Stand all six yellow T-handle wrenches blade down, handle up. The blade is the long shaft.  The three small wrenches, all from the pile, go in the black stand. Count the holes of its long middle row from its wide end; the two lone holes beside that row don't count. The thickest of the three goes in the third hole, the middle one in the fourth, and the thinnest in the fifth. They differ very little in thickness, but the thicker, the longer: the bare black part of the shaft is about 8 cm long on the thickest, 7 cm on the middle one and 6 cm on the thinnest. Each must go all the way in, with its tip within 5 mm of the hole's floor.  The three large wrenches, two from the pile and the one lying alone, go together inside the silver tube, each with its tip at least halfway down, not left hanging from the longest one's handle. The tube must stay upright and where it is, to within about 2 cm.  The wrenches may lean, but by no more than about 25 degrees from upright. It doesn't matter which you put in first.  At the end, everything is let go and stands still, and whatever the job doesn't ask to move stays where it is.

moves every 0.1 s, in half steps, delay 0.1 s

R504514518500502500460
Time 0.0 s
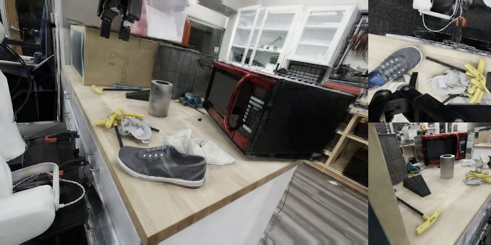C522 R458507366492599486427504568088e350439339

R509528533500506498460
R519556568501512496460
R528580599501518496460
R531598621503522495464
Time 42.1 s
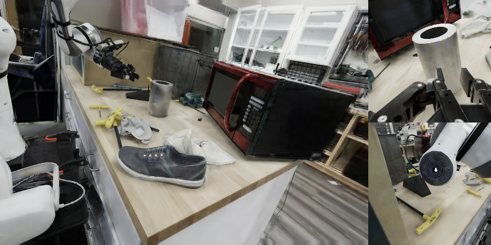C522 R451544463587527460452537420029e389443403

R500490385599568468500
R503496387596570465500
R503500389594572463500
R501502391591574459500
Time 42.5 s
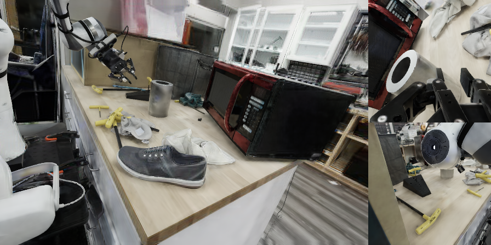C522 R451544448575537445442575470029e388439396

R499504393587576458500
R498506395585580456500
R498508397581582455500
R499510401576584451500
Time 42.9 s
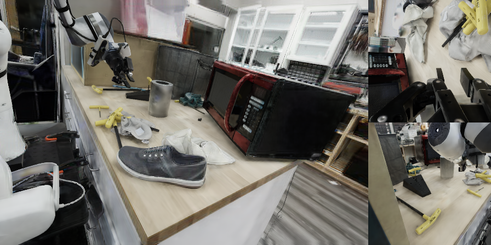C522 R452546435560548437461587529029e387436388

R497512404574586451500
R495516408570588450500
R494516412568592450500
R493516418562594449500
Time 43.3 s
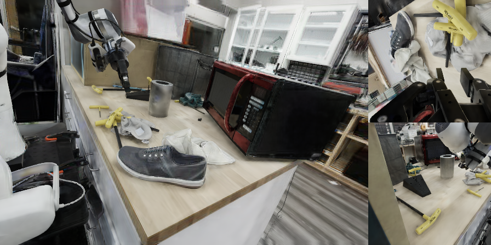C522 R453549423544560433506572569029e386434381

R493518422560596449500
R492518430556598450500
R491520435552600450500
R490520441548600451500
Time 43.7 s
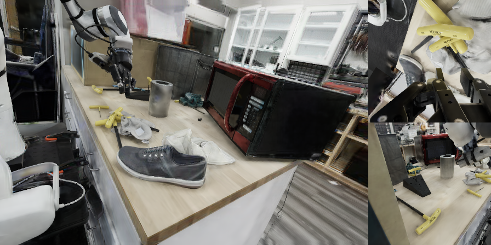C522 R454552415528571435558541570029e385433376

R491520447544602454500
R490518455537592459500
R488516459532582465500
R487512467525560474500
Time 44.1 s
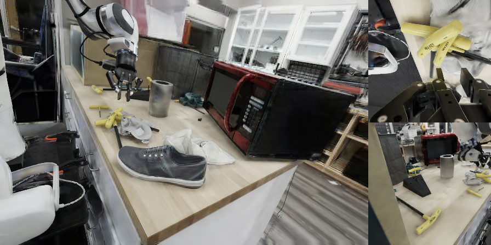C522 R454555409515580441592511538029e384432371

R486508474518544481500
R485504478511526490500
R485500482505514495500
R486500484502506500500
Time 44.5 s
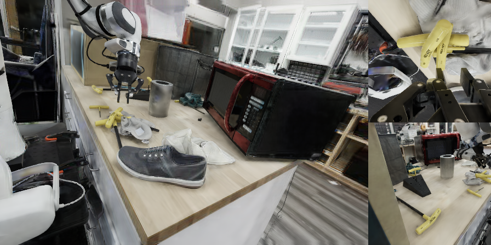C522 R454556408512583445598500521029e383432369

R486500486
R486500486
R488500486
R490500487
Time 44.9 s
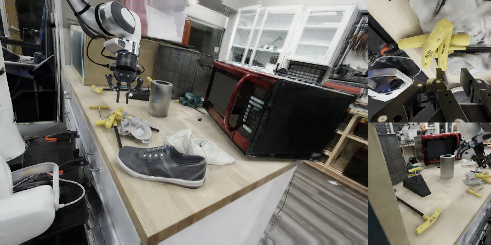C522 R453557407511583446598500520029e383431369

R493498491
R495498497
hold
hold
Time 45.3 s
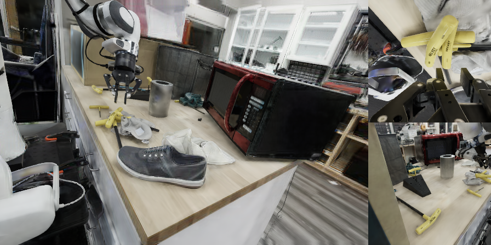C522 R452556406510583446598500519029e382431368

hold
hold
hold
hold
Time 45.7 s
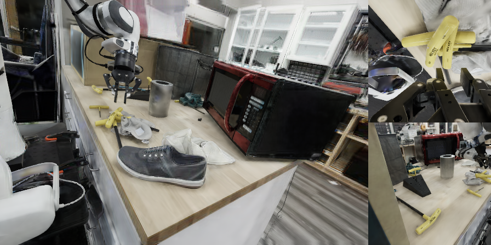C522 R452556406511583446598501520029e382431368

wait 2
R503508494
R504518487
R505530479
R506542473
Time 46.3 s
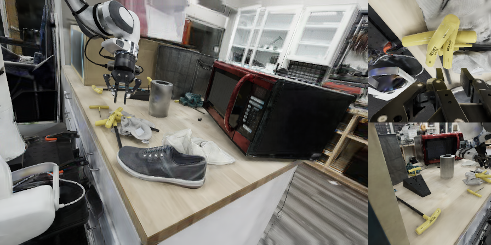C522 R452557405510583445598501520029e382431368

R510546472
R512544472
R515536478
R514528484
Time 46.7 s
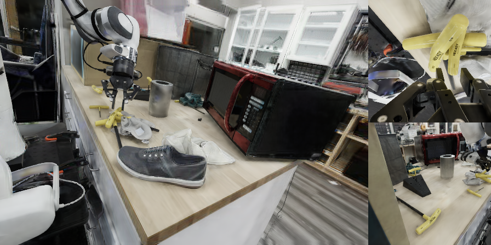C522 R452563401508584446598503520029e383431368

R514520488
R515516492
R513512492
R513512492
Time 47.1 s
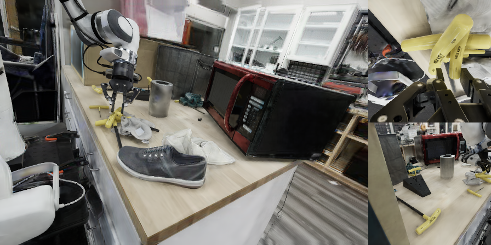C522 R452564400508584446598503520029e384432369

R513510494
R513510494
R513510494
R513510494
R510508497499502496472
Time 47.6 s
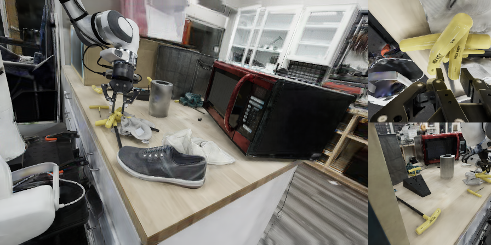C522 R453565400509583446598502520029e384432369

R506506499500502498472
R502502502500502498475
R501500504500500498484
R499498504500500498486
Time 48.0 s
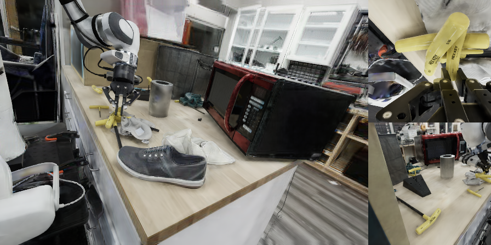C522 R454566399510583446598501520015e385432369

R499498504500500500486
R498498502500500500486
hold
hold
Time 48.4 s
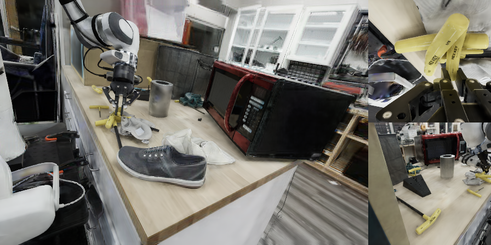C522 R454566399510583446598501520015e385432369

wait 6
R508484503
R519470503
R526448511
R527430517
R513422524
R499422535
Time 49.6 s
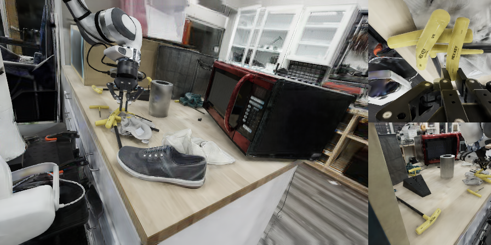C522 R458559402512583446598499519015e384432369

R488436532499500506490
R483450527499500506490
R486468512499500506490
R488480502497500506490
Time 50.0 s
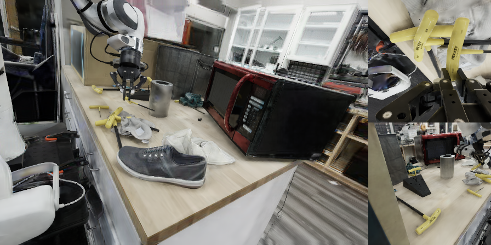C522 R457552408512584446598498520015e382431368

R491486495497500506490
R491488493497500506490
R493488495499500506490
R493488495499500506490
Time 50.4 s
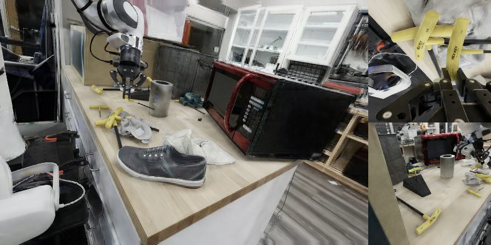C522 R457552408512583446598499520015e382431367

R495490497
R497492496
R499496496
hold
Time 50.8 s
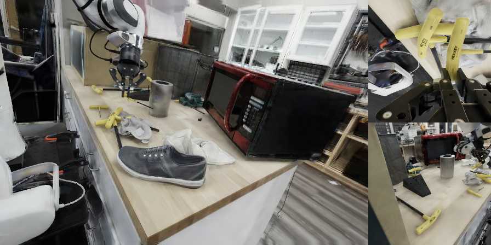C522 R456550407510583446598501520015e381431367

hold
hold
hold
hold
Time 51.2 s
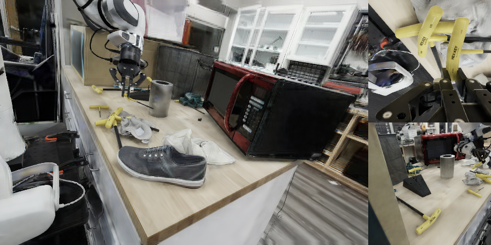C522 R456550407510583446598501520015e381431367

hold
R499496504496484501490
R497492508492470501490
R494480517482440502490
R491470521476416499490
R483460537470398500490
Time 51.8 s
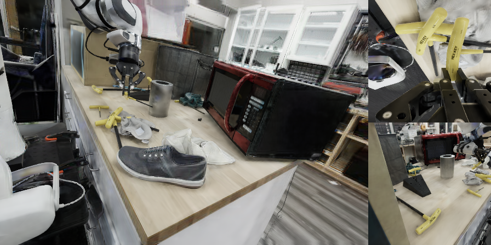C522 R456548410520581444591506541015e379431366

R476450548465390499490
R473444568462386499490
R471442583458386500490
R472444603453386498490
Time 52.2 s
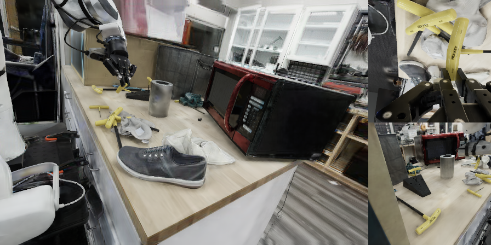C522 R452540420549571449556519580015e373431363

R474446617451388497490
R476454635447390495490
R476460651443392494490
R481472668440394492490
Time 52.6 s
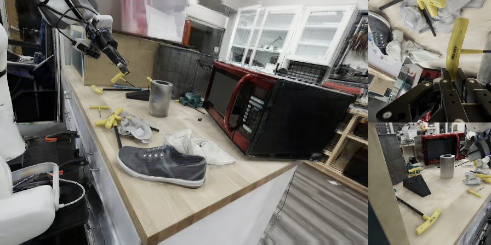C522 R447532438574558466508543590015e370431362

R485482684438396492490
R489498695436400491490
R493510701436404487490
R496524704435406483490
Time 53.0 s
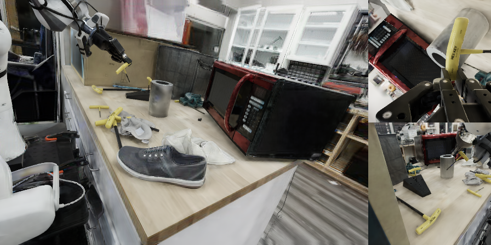C522 R445526462589545491471570566015e372432368

R498534704433408481490
R500546702430408477490
R503554699430408473490
R510564690431412471490
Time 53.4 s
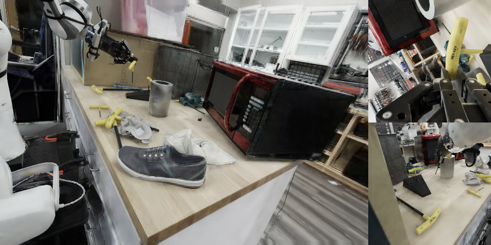C522 R446527489592534519463590521015e379433380

R519572681435416471490
R526578656451436479490
R529580637464454485490
R521574606477470495490
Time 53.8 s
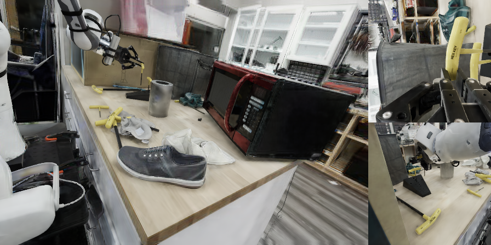C522 R450533510587528540476596485015e387438392

R510564587486480500490
R500550561492486503490
R494538541495488505490
R490530528497488505490
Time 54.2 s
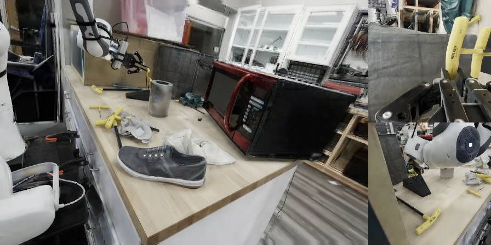C522 R453538518586528542478596480015e392442400

R489526522497490505490
R486526518497490505490
R486528518497490505490
R490524514496492503490
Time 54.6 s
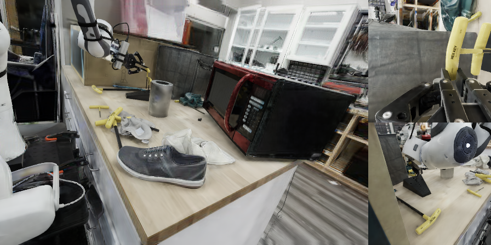C522 R453539519585529544478595478015e393443401

R493518511498494502490
R495510507
R497502505
R496498501
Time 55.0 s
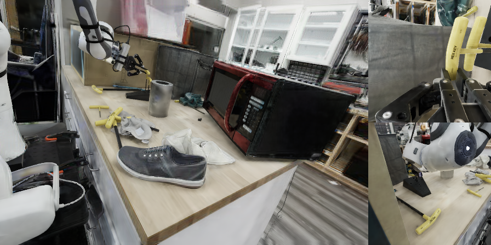C522 R452542521583531546478595476015e394444402

R498496500
hold
R501498496
R501498496
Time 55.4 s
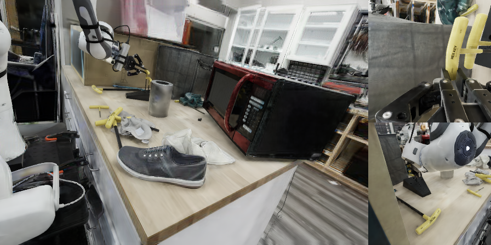C522 R452542521583531546478595477015e394444402

R499498496
hold
hold
hold
hold
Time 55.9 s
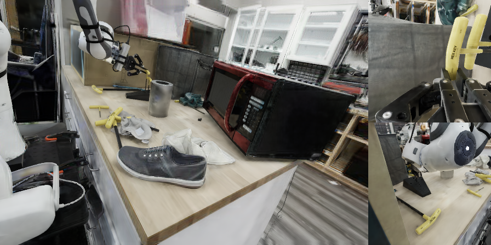C522 R452542521583531546477595477015e394444402

R499502496
R499504494
R499508492
R499512492
R499514490
R501516490
R501514490
R501510492
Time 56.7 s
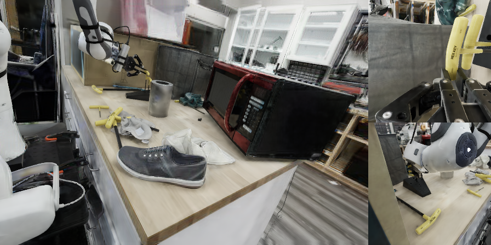C522 R452543520583531546477595477015e394444402

R501508494
R501506496
R501506496
R501506496
R501506496
R501504496
R502502498
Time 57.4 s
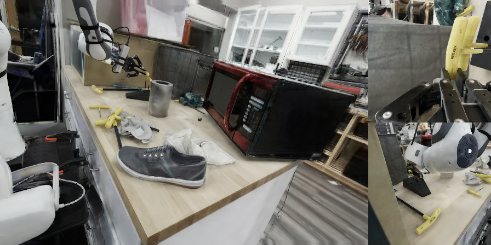C522 R451544520583531546477595477015e394444402

hold
hold
hold
hold
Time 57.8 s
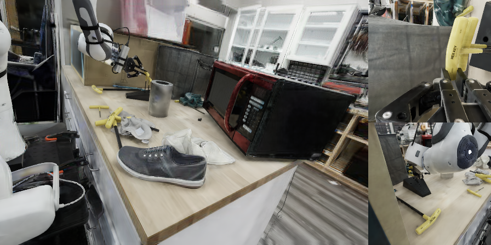C522 R452544520583531546477595477015e394444402

hold
hold
hold
R498502502
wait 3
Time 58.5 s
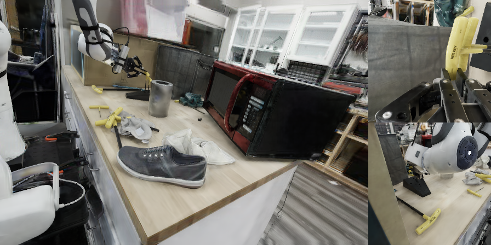C522 R452544520583531546478595477015e394444403

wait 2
R500502502
R500504502
R500508502
R500510502
R500510502
R501510504
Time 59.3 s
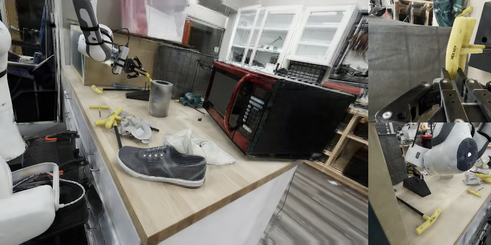C522 R452546519583531546478595477015e394444403

R501506504
R501504504
R501500504
R501500504
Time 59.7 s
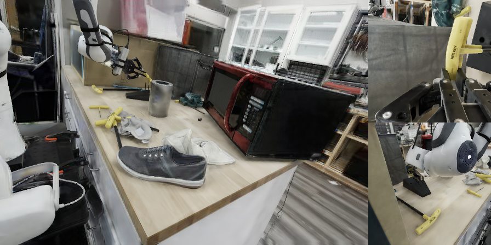C522 R452546520583531546478595477015e394445404

R501498504
R501500504
R501500504
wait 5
R500504500
R500510502
R500518502
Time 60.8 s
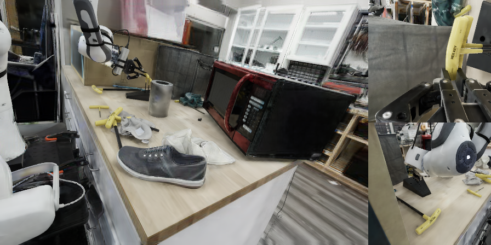C522 R452547520583531546478595477015e395445404

R500524502
R500528502
R502528500
R502524500
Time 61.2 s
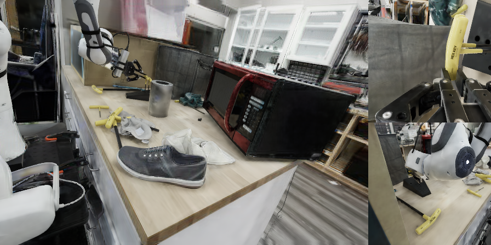C522 R452551520583531546478595477015e395446406

R502518500
R502510500
hold
hold
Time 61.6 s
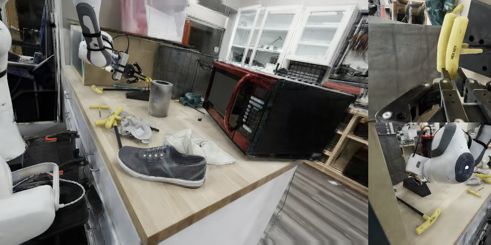C522 R452553520583531546478595477015e396447407

hold
R500502500500500500514
R500502498500500500514
R500502498500500500514
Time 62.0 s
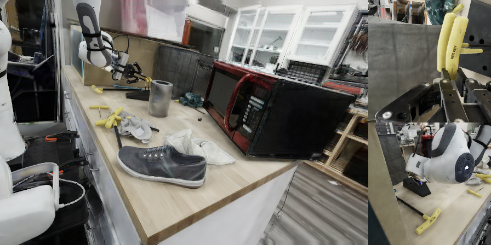C522 R452553520583531546478595477022e396447407

R502500498500500500506
hold
hold
hold
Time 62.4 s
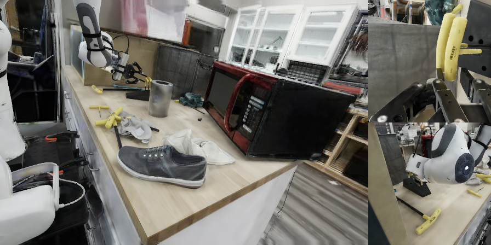C522 R452553520583531546478595477029e396447407

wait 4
R483492490
R465486481
R448474459
R437464436500504502500
R437466394497534523500
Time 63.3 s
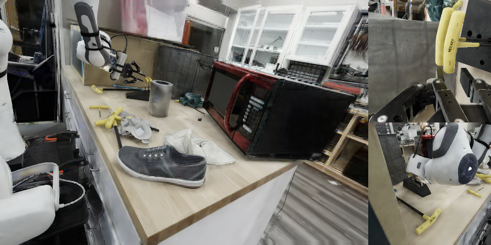C522 R447552519583531547478595477029e393446405

R443468365493560539500
R458472385492552533500
R458482369494562543500
R463500346495574553500
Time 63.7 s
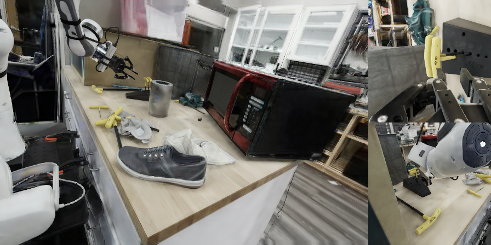C522 R440549504585547524455588487029e388440398

R461516318501586564500
R457518308510588569500
R459522304518590570500
R459526304526590569500
